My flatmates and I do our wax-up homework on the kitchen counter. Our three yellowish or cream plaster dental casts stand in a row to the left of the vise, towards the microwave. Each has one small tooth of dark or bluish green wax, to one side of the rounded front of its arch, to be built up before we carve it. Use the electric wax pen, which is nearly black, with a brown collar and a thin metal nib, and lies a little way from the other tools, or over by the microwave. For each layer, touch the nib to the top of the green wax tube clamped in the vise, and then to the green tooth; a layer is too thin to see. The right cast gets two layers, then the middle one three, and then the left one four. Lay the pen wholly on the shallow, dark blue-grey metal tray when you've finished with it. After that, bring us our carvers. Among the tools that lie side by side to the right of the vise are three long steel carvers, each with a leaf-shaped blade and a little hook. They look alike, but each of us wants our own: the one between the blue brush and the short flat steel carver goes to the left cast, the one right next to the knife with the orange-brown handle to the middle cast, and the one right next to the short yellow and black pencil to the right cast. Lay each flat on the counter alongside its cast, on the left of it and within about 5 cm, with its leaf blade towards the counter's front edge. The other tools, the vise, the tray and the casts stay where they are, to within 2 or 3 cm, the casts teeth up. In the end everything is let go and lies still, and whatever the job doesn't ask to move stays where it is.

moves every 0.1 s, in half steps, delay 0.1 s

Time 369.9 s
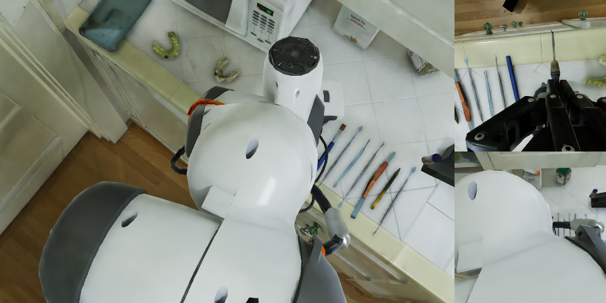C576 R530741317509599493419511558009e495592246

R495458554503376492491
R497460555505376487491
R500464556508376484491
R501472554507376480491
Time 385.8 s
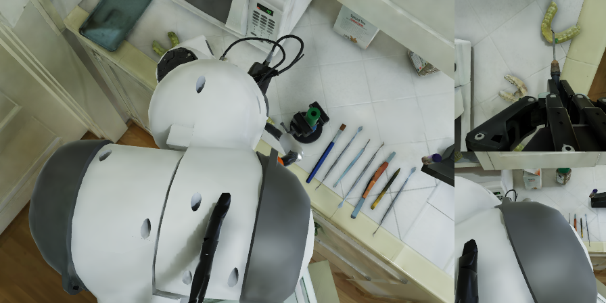C576 R499755340521595522460529413009e490601264

R490562517
R495544515
R499530513
R498514512
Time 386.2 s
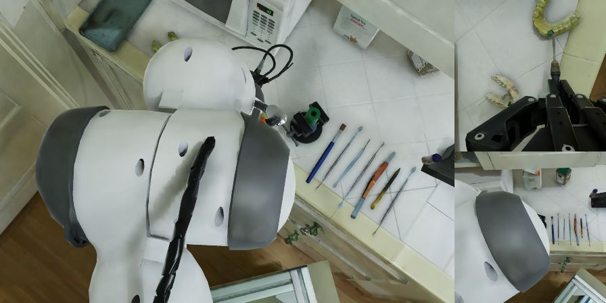C576 R498762341521595521459528413009e488606271

R498504510
R497498508
R498496505
R498496505
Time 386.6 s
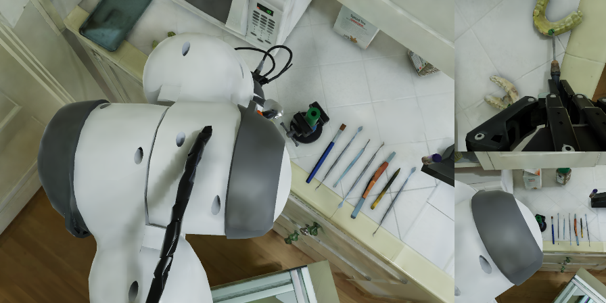C576 R498763342521595521459529413009e488607273

R498496505
R497496503
R499498503
R500498500
